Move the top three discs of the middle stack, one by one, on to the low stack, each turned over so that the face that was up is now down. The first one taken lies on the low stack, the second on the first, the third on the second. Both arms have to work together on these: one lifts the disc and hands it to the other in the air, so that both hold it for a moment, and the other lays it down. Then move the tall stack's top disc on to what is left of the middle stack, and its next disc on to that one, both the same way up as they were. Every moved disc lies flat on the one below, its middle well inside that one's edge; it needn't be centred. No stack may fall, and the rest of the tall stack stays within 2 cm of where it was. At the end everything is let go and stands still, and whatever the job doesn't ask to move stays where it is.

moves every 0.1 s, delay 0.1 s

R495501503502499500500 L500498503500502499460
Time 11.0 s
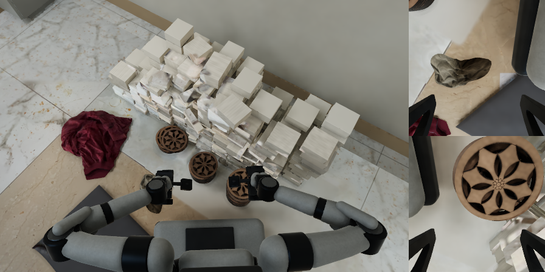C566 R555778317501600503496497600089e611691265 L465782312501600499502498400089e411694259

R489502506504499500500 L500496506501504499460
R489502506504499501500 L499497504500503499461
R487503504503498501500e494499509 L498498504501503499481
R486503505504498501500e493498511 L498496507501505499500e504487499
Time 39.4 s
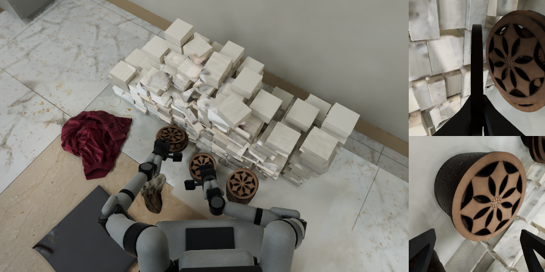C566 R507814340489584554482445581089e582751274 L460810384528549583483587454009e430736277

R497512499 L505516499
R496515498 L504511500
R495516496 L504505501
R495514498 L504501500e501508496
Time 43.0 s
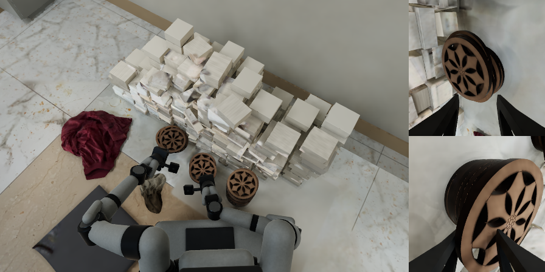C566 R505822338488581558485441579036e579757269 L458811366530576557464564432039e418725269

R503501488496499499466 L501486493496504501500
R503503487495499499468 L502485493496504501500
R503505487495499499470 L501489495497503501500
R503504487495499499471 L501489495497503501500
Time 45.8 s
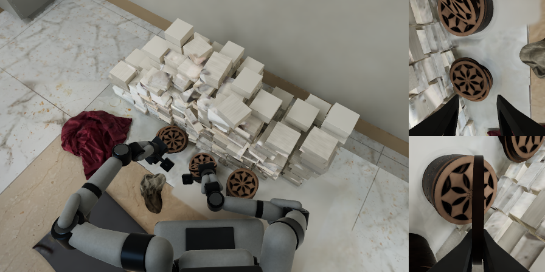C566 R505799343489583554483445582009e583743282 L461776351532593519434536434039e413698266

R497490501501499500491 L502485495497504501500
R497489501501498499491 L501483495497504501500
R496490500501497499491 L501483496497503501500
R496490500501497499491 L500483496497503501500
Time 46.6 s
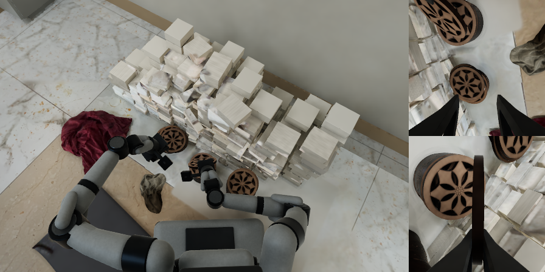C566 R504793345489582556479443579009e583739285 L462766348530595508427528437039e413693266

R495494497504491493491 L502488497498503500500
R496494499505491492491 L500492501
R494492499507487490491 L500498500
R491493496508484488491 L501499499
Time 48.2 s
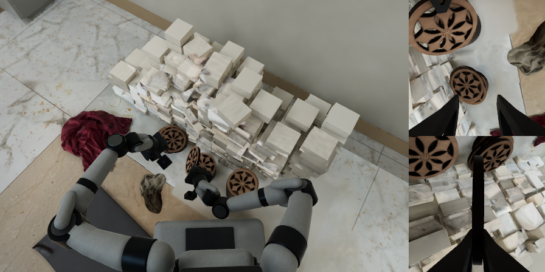C566 R493781341479559578410458508009e579710295 L462762347530595505426527439039e413692266

R496496498505492493491
R495496496505490492491
R495495497505490492491
R496495499506491493491
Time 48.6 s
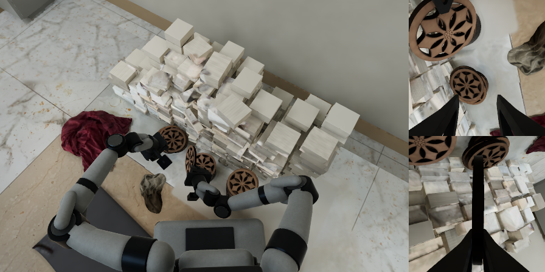C566 R492779340475556579406467493009e577705296 L462762347530595505426527439039e413692266

R495496497505490493491
R495497496505491493491
R495496498504493494491
R495497497504493494491
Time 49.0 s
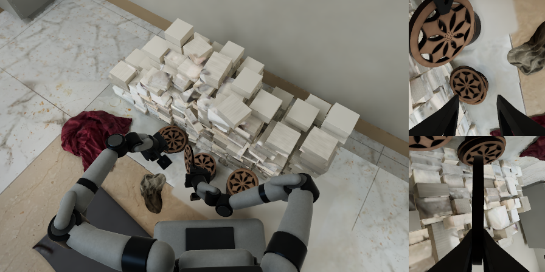C566 R490778340471552580405476481009e576701296 L462762347530595505426527439039e413692266

R497497498504493494491
R497498498504492494491
R496497498504492494491
R497498498503494495491
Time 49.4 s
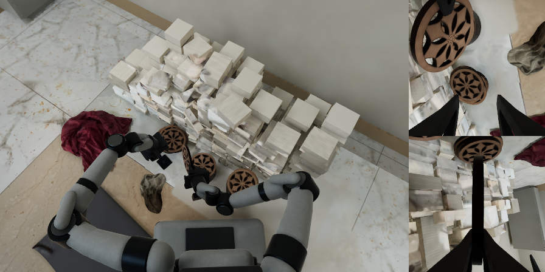C566 R489776339467550580406485471009e575698297 L462762347530595505426527439039e413692266

R497498497503494495491
R497498497504493495491e502497499
R496498497504492494491e502497499
R498498498503494495491
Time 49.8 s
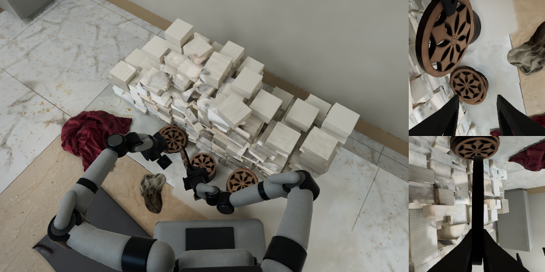C566 R487775338463548579408493462009e574695297 L462762347530595505426527439039e413692266

R498496499503495497491
R498496499503495497491
R499499498501497497491
R500501498
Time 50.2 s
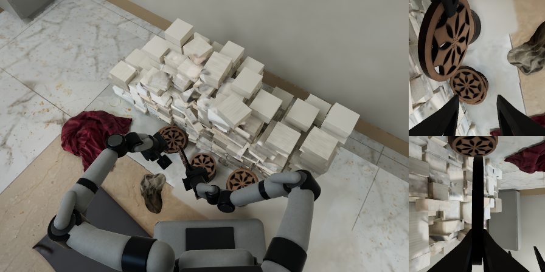C566 R486774339461547579410498456009e574694296 L462762347530595505426527439039e413692266

R500501498
R500501498
R500501498
R500501498
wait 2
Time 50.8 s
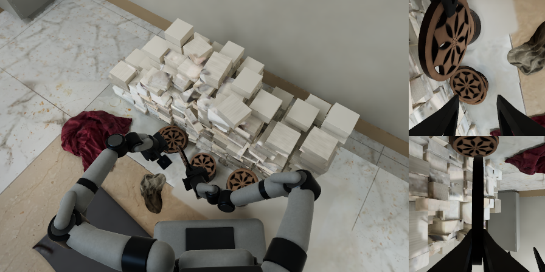C566 R486774339461547579410499456009e574693296 L462762347530595505426527439039e414692267

L505499501497502502500
L510499503495504503500
L516498505495506502500
L517497506495506502500
L516498506495506503500
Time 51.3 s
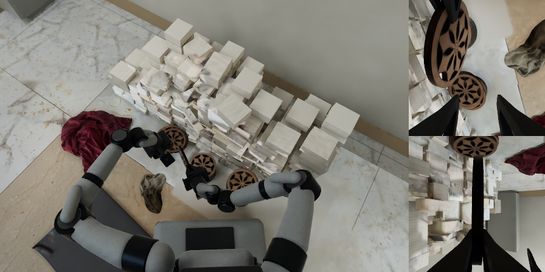C566 R487774338461547579410499456009e574693296 L465762348526596497422519441039e416694272

Re505506499 L517498505495506503500
Re505506499 L514498504495505502500
L514498504495504502500
R500499502 L514499505495505503500
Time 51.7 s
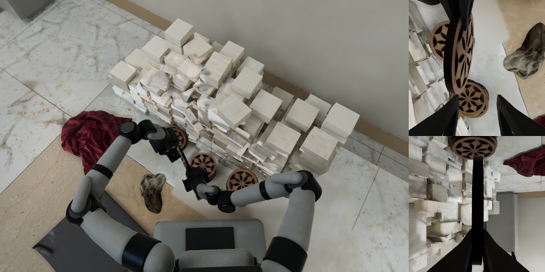C566 R486775337460548578411500455009e575694296 L470762349522597487417512446039e421697279

R500499502 L517499505495506503500
R500498502 L517499505495506503500e525494519
L514499504495505502500e524489516
L513500504497504502500
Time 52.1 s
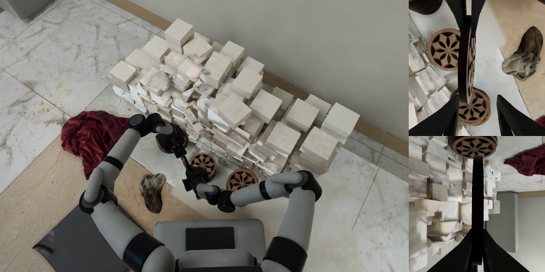C566 R486774338460548579411500455009e575694296 L475763351517596477413504451039e428698286

L514503503497504502500
L512508500496504502500
Re504505499 L508511499498502501500e515495507
Re504505499 L504515496e510492503
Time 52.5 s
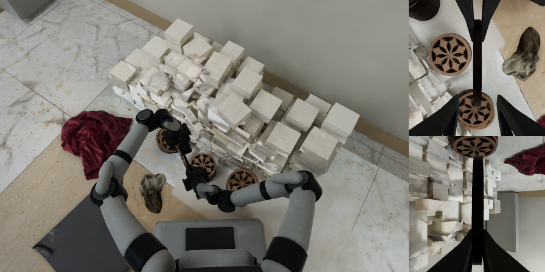C566 R486774338461547579410500455009e575695296 L480764352513595472410499456039e435697290

R500502498 L502512497
R500502498 L503504501
L502507499
L501508498e507494501
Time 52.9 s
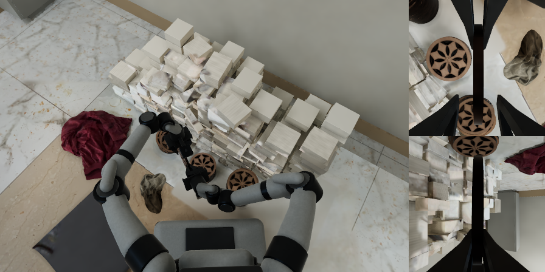C566 R486774339461547579410499456009e576695296 L481768351513595472410499456039e437696291

L501505499e508491502
L501499502501500499460
L504495504501500498461
L502500502500500499475
